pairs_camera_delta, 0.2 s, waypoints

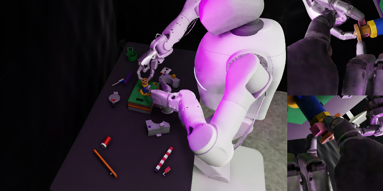R 9 -89 1253, -4 99 15, 100 4 -2, 24, tips -48 -77 199, -45 -108 198, -28 -77 98, -6 -78 91, 12 -85 82. L 62 -59 1188, -8 -54 84, -85 47 22, 53, tips -53 66 198, -51 129 199, -26 79 99, -6 81 93, 13 87 83. Camera 994, 0 -69 -72

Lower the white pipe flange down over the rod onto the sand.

R: position x=+0 y=-4 z=+2 rotation rx=+0.2 ry=+0.0 rz=-0.2 grip=+3 thumb thumb_x=+0 thumb_y=+0 thumb_z=+0 index index_x=+0 index_y=+0 index_z=+0 | L: position x=+0 y=+0 z=+0 rotation rx=-0.1 ry=+0.0 rz=+0.0 grip=+2 thumb thumb_x=+0 thumb_y=+1 thumb_z=+0 index index_x=+0 index_y=+0 index_z=+0
